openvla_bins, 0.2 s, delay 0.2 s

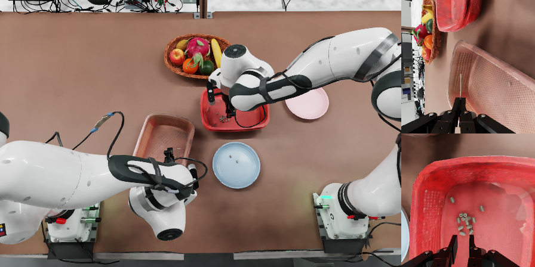R 122 -88 1082, 2 48 87, -10 -87 48, 21. L -116 68 947, -9 -56 82, 7 82 57, 4. Camera 1049, 0 -35 -94

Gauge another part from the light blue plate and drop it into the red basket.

128 128 128 128 128 128 61 128 128 128 128 128 128 0
